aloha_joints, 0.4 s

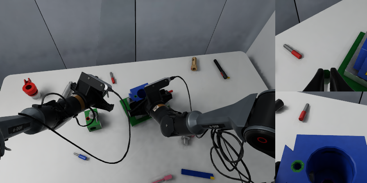R joints 48 119 -52 47 -36 -26, 388 -22 97, 80 27 -53, 32 -95 1, 87. L joints -15 103 -44 43 -30 -26, 403 113 149, 65 -54 -52, -64 -76 -1, 9. Camera 10 48 710, 55 -8 -83, -14 -99 0
[-0.263, 1.801, -0.768, 0.755, -0.521, -0.448, 0.09, 0.831, 2.075, -0.909, 0.823, -0.620, -0.461, 0.87]

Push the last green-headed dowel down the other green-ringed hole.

[-0.263, 1.801, -0.768, 0.755, -0.521, -0.448, 0.00, 0.835, 2.094, -0.920, 0.826, -0.626, -0.466, 0.47]
